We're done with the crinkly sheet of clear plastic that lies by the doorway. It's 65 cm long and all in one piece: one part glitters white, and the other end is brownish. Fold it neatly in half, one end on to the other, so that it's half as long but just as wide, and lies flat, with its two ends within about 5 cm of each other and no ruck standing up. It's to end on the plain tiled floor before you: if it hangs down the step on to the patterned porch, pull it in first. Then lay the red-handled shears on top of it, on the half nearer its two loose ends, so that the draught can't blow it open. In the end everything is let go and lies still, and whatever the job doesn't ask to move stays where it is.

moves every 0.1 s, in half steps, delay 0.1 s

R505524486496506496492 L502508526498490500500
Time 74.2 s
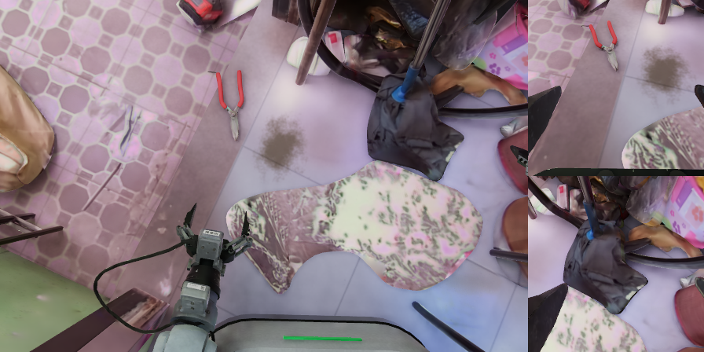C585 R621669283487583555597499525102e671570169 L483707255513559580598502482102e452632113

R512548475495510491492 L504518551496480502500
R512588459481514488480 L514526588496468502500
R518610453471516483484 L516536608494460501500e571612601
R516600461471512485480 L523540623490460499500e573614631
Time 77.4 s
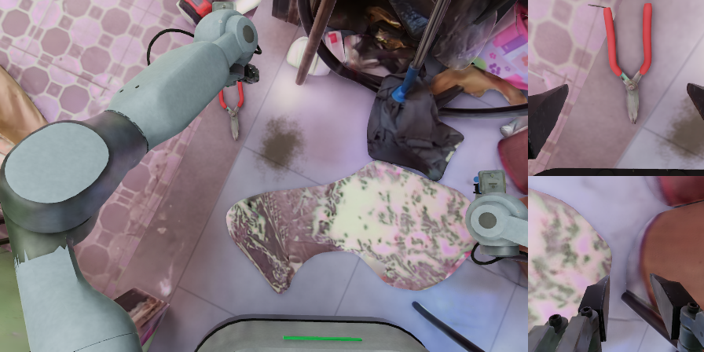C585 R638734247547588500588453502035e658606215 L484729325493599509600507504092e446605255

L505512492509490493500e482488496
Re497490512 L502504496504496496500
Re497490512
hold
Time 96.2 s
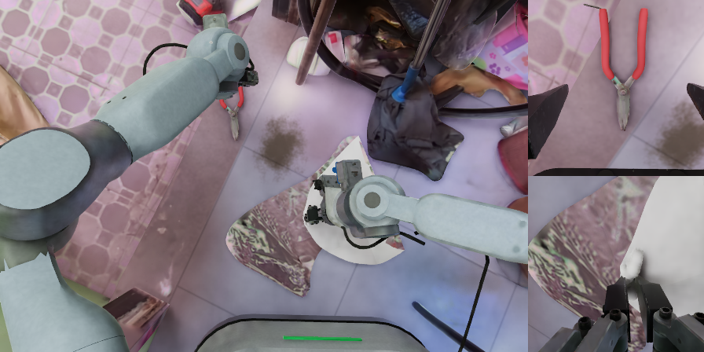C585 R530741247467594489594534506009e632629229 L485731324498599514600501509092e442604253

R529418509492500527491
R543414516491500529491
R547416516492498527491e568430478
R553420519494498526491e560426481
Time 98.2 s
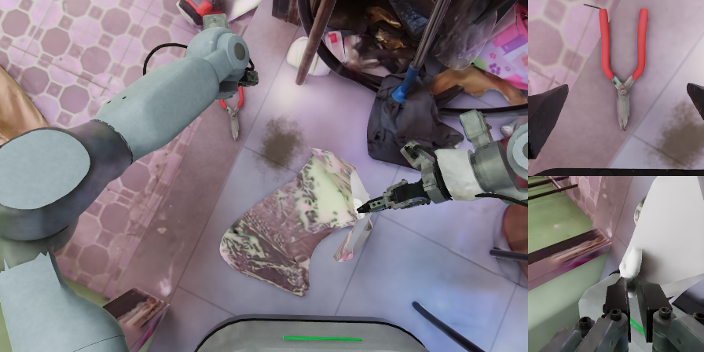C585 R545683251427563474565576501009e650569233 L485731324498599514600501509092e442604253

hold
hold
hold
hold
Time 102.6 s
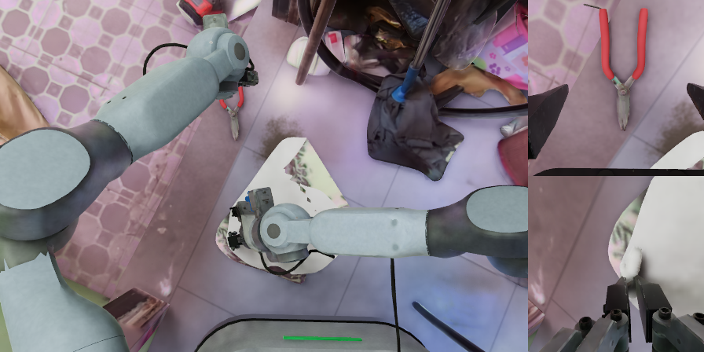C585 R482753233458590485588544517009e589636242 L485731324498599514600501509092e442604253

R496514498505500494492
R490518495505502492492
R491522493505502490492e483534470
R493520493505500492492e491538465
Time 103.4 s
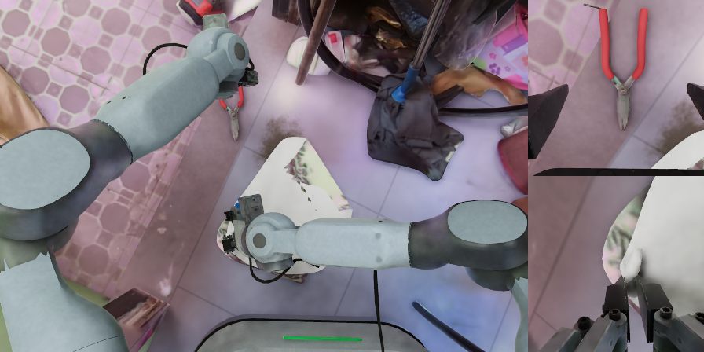C585 R481758232465593490592536518015e585642237 L485731324498599514600501509092e442604253

R496472498500500502514e522516484
R510434503500502502519
R521402512500500502514
R546398524499500506514
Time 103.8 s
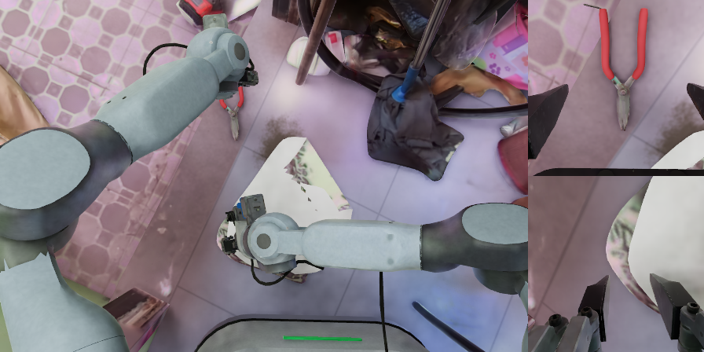C585 R483750232466593489592535517039e591642236 L485731324498599514600501509092e442604253

R570410528499500508508e608472502
R600436527499502506500e626474483
R602448523499502510500
R608458522497502512500
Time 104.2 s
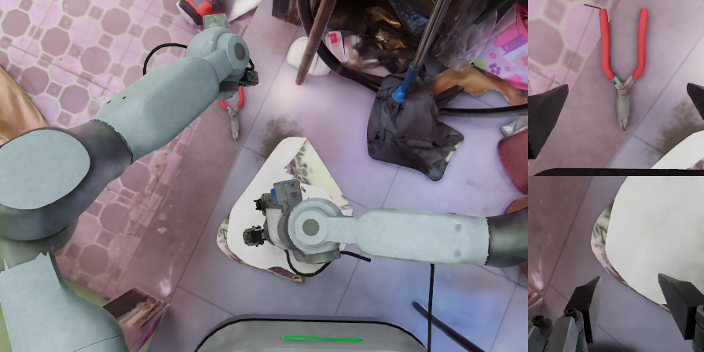C585 R500735238462592489591539516049e612635236 L485731324498599514600501509092e442604253

R612462528497502510500
R612462528497502510500
R612462526499502510500
R616464528499504508500
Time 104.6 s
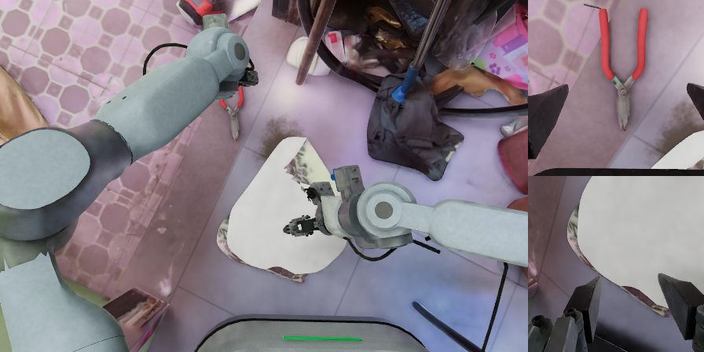C585 R523728242455589487588546513049e635625230 L485731324498599514600501509092e442604253

R614464526497504508500
R612464528497502508500
R616464530499502508500
R610466530499504508500e556430459
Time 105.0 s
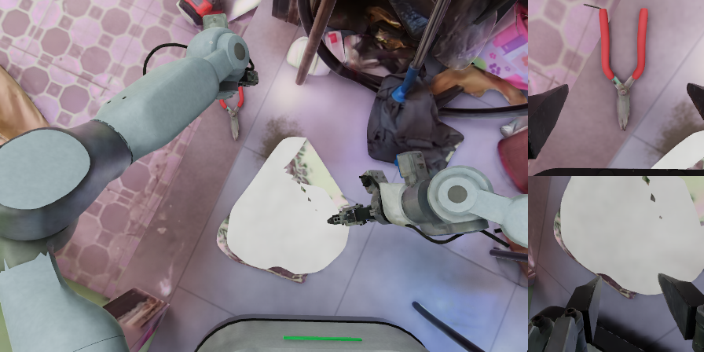C585 R549720247449585485584553511049e653611219 L485731324498599514600501509092e442604253

R608472530499504508500e543428470
R592478522497502506500
R583484519
R561486515500500502500
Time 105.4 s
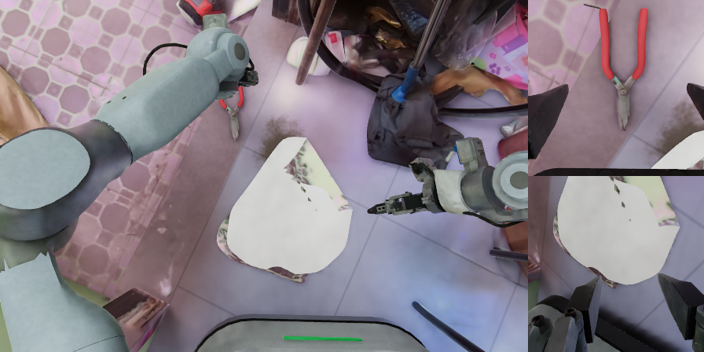C585 R566715252444582485582557508049e661598214 L485731324498599514600501509092e442604253

R549490512
R528498504
R512500501
hold
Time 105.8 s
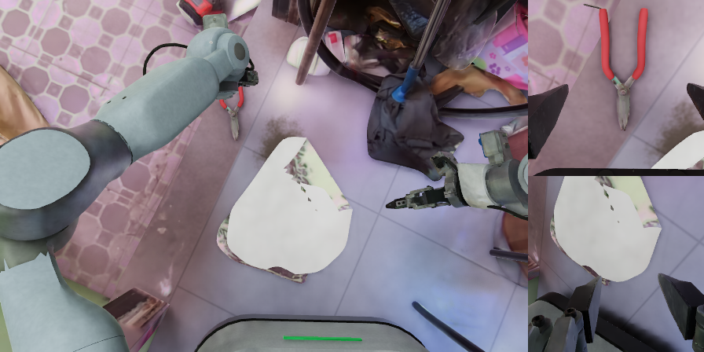C585 R572714254444581485581558508049e661592215 L485731324498599514600501509092e442604253

hold
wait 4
L500528502502500500500
L499554506504500500500
L498594504506502503500
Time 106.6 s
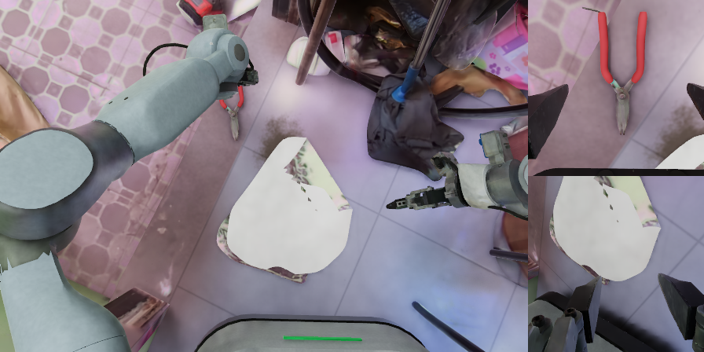C585 R573714254444581485581558508049e661591215 L485735325498599516600500509092e445607253

L495618506510502503500
L492612501508500503500
L488592499506498505500
L489558509
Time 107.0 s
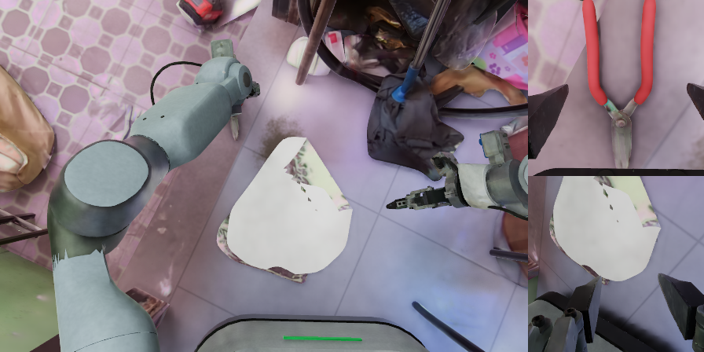C585 R573714254444581485581558508049e661591215 L485754326498598521600501508092e453618252

L493540505
L493524505500500500488
L494518503500500500488
L496510502500500502460
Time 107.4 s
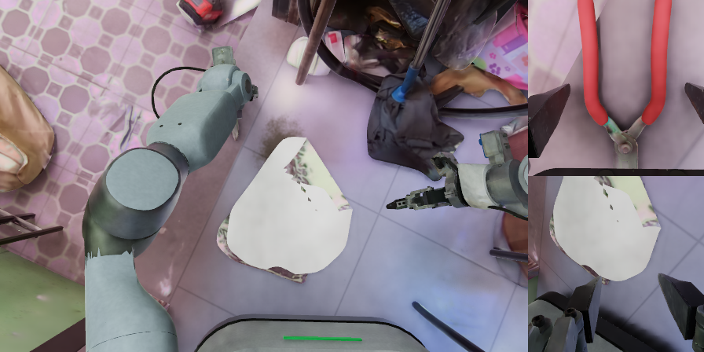C585 R573714254444581485581558508049e661591215 L485761327497598522600501509086e459624251

L500506500500500502460
L502502500500502500460
L502500498500500500460e502508496
L500498500500500500460
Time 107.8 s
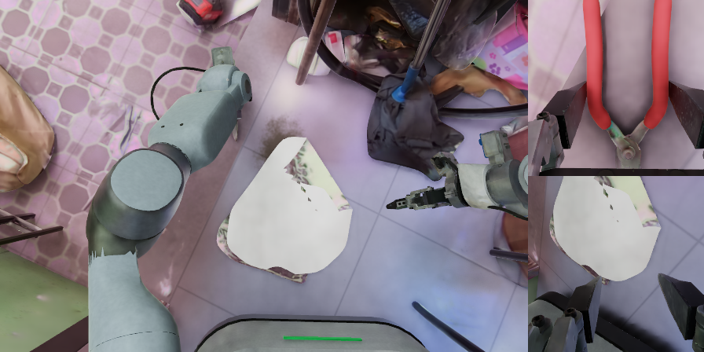C585 R573714254444581485581558508049e661591215 L484761327496598522600502509063e460625250

L504498498500500498460
hold
Le508504499
Le508504499
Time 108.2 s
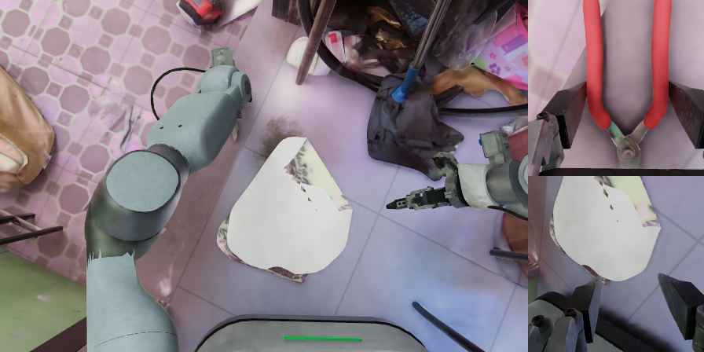C585 R573714254444581485581558508049e661591215 L484762327497598522600502509063e459625250

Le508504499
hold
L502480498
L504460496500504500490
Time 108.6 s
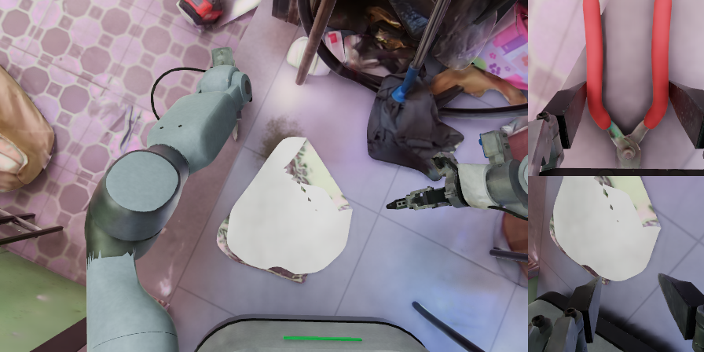C585 R573714254444581485581558508049e661591215 L484761327497598522600502508063e458624250

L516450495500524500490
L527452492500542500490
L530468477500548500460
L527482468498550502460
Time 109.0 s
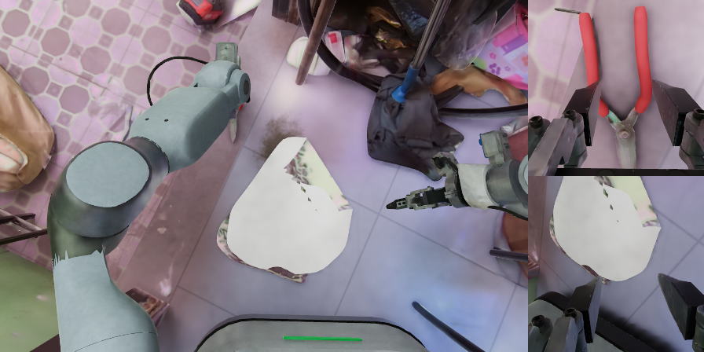C585 R573714254444581485581558508049e661591215 L488751325502597523599502485026e451616252

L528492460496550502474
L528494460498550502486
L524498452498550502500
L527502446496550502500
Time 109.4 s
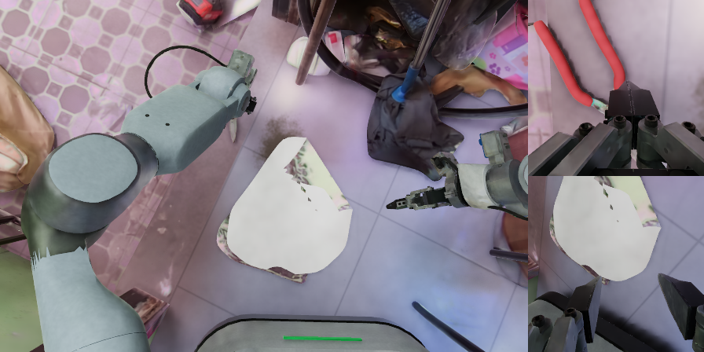C585 R573714254444581485581558508049e661591215 L493750319508598520589502455000e449610254

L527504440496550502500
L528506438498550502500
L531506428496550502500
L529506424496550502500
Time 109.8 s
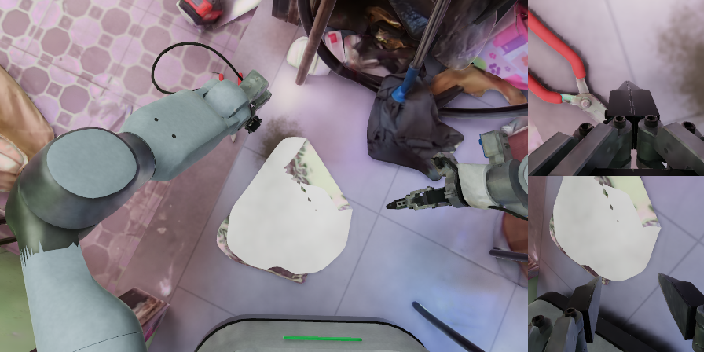C585 R573714254444581485581558508049e661591215 L498750308513598515568502426000e449605256

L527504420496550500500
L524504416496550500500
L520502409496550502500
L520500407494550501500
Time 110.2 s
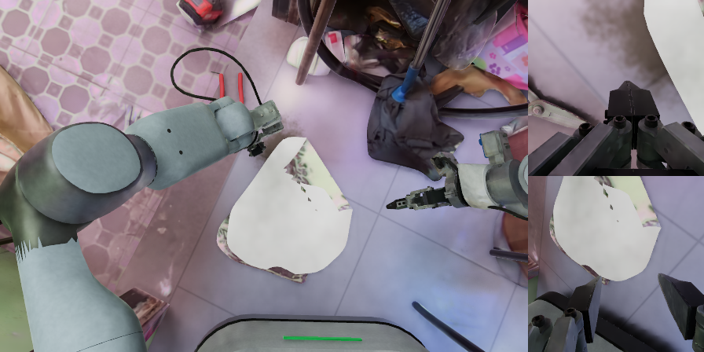C585 R573714254444581485581558508049e661591215 L502751293517598508538501407000e450601257

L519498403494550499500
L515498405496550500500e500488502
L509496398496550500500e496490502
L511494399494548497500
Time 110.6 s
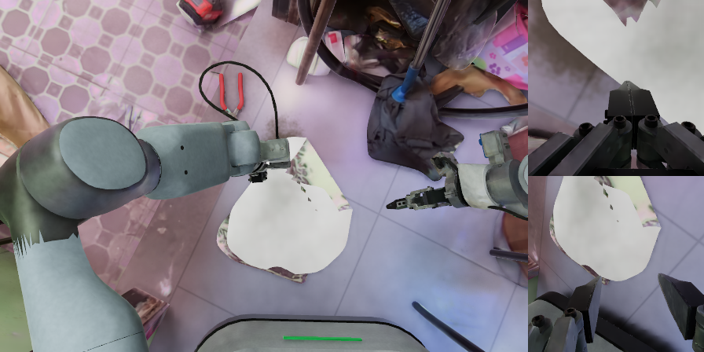C585 R573714254444581485581558508049e661591215 L506750272518598498498499400000e452597259

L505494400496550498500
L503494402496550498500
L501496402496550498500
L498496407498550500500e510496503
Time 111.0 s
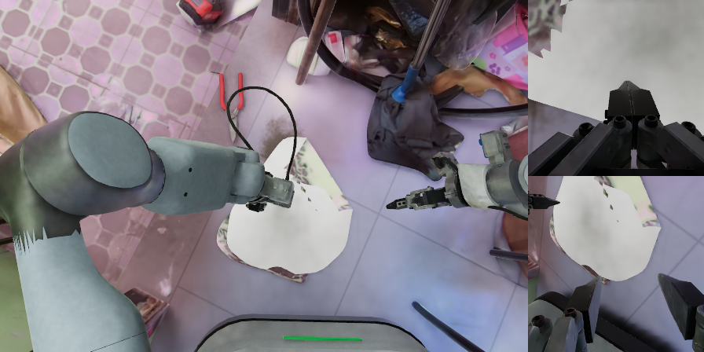C585 R573714254444581485581558508049e661591215 L506749256519598491467498406000e453594260

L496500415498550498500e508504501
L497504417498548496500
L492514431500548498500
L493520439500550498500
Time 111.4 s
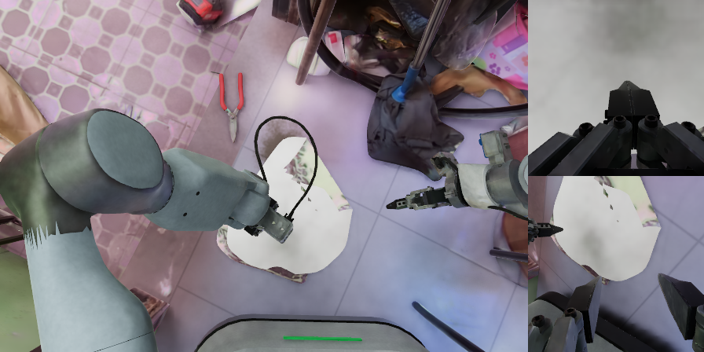C585 R573714254444581485581558508049e661591215 L506749242516598485436499423000e456594261

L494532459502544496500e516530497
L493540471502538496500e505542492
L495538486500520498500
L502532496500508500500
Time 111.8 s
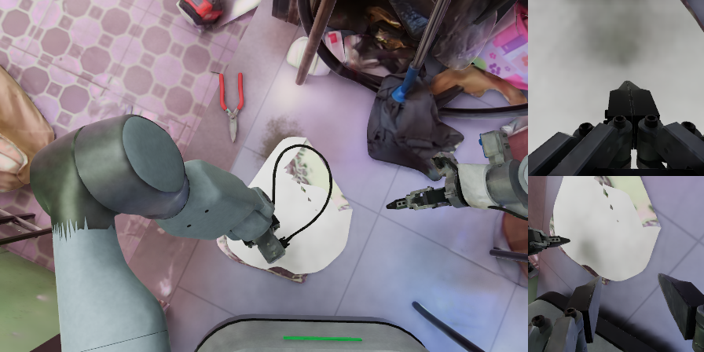C585 R573714254444581485581558508049e661591215 L504755234514597482417502445000e461599261

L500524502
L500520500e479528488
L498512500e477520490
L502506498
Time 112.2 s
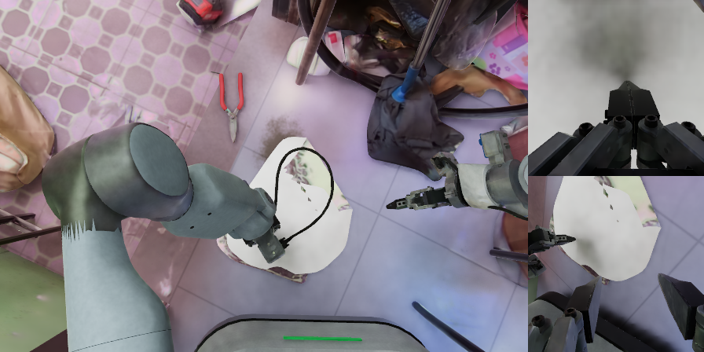C585 R573714254444581485581558508049e661591215 L504759234513598482415502447000e461603260

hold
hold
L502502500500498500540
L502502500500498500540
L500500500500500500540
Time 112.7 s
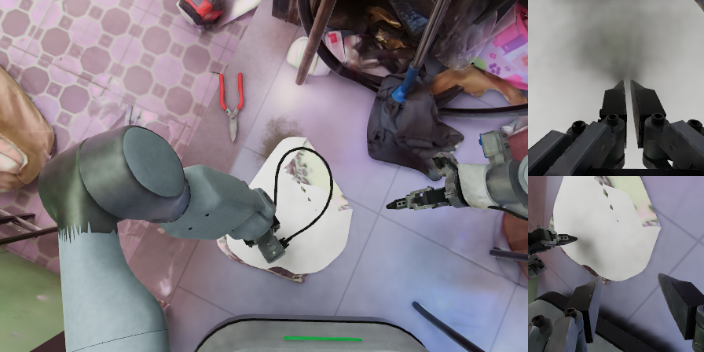C585 R573714254444581485581558508049e661591215 L505760234513597482415502447016e459604259

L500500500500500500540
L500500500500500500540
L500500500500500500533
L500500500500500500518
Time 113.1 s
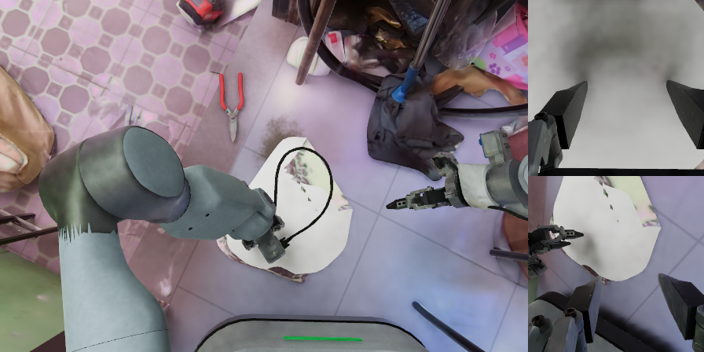C585 R573714254444581485581558508049e661591215 L505760234513597482415502447070e459605259

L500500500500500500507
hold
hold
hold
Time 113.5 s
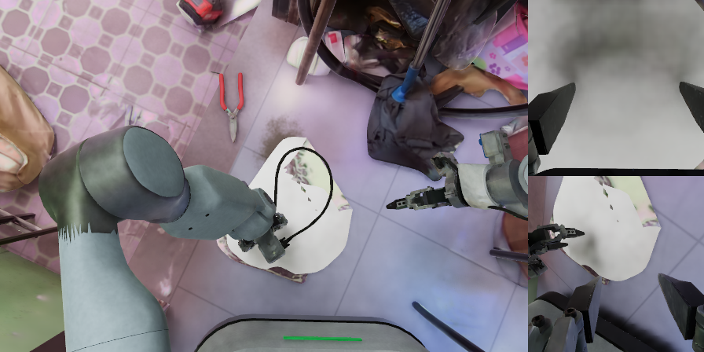C585 R573714254444581485581558508049e661591215 L505760234513597482415502447083e459603260

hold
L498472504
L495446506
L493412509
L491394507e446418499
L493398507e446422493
